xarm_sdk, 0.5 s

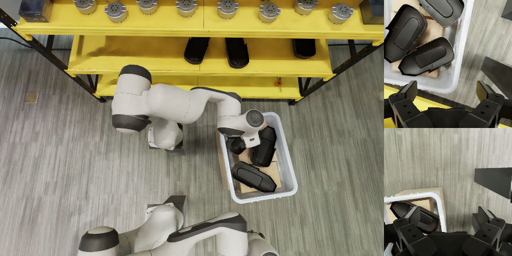R 338 -252 711, 0 -2 -100, -100 0 0, 85. L 385 203 624, 7 0 -100, -96 -28 -6, 85. Camera 125 4 1648, 0 23 -97, 100 -2 0
right.set_servo_cartesian([337.9, -251.6, 711.2, -179.8, -1.2, -89.9])
right.set_gripper_position(849)
left.set_servo_cartesian([385.0, 202.5, 623.8, -176.3, -1.1, -73.9])
left.set_gripper_position(849)

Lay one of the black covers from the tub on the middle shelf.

left.set_servo_cartesian([418.1, 173.2, 554.5, -175.3, -3.7, -61.9])
left.set_gripper_position(754)
